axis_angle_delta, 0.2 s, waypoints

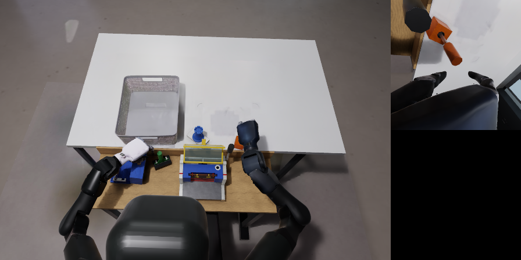R 549 -273 183, 50 -20 -84, 83 40 40, 36, tips -17 93 167, -19 146 180, -22 93 113, -40 97 114, -58 100 109. L 477 142 68, 20 -29 -94, 65 -68 35, 25, tips -11 110 155, -12 160 164, 3 107 105, 22 112 108, 41 115 108. Camera 29 -47 1141, 48 -1 -88, 2 -100 2

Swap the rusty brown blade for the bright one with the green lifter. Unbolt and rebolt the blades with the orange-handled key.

right position: -0.5 0.6 -1.3; rotation: 0.07 0.96 0.27 2.1; gripper: 4.2; thumb: 0.0 0.1 0.0
left position: 0.5 -1.2 0.0; rotation: 0.51 -0.57 -0.64 9.6; gripper: 3.6; thumb: 0.0 -0.1 0.0; index: 0.0 0.2 0.0
